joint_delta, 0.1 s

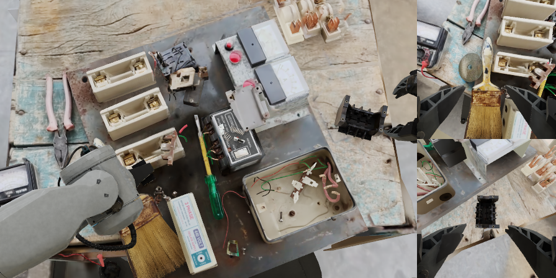R joints -132 -21 127 -90 15 17 71, 311 -478 81, 26 34 -91, 79 -61 0, 79. L joints 10 -50 6 -118 -154 -2 84, 354 85 96, 21 5 -98, 20 -98 -1, 79. Camera 149 -19 946, 27 -10 -96, -35 -94 0

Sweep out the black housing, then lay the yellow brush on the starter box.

R502498491508505487491500 L501500505502503503493489
